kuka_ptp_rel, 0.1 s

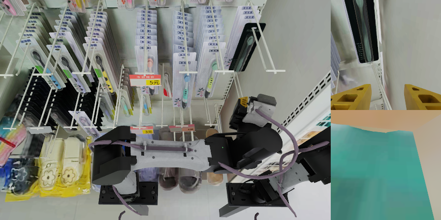R joints -65 91 94 -60 -47 -47, 270 -508 789, 83 -1 -56, -2 -100 -2, 94. L joints -84 88 67 6 -66 -12, 193 -150 807, 95 -29 -9, -29 -96 -3, 32. Camera -151 80 1371, 49 2 -87, 1 -100 -2

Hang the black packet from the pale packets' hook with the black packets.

L: PTP_REL {A1 2.11, A2 1.17, A3 0.99, A4 0.34, A5 0.92, A6 0.28}
L: GRIP(31.1)
